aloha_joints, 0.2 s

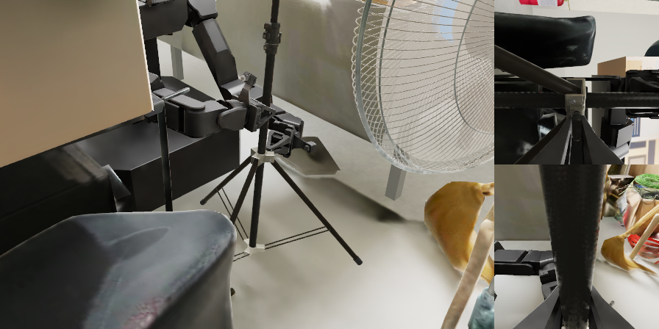R joints -81 15 70 -26 -64 76 8, 622 -32 -191, 9 97 -25, 100 -8 3, 21. L joints 42 1 -9 52 102 1 -63, 609 -11 -325, 32 -94 13, -2 13 99, 10. Camera 1401 -813 394, -61 55 -56, 67 74 0
[0.726, 0.022, -0.155, 0.909, 1.778, 0.019, -1.100, 0.10, -1.419, 0.269, 1.218, -0.461, -1.117, 1.323, 0.141, 0.21]

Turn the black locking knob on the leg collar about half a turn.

[0.728, 0.014, -0.174, 0.884, 1.762, -0.084, -1.096, 0.00, -1.420, 0.264, 1.218, -0.461, -1.118, 1.320, 0.141, 0.00]
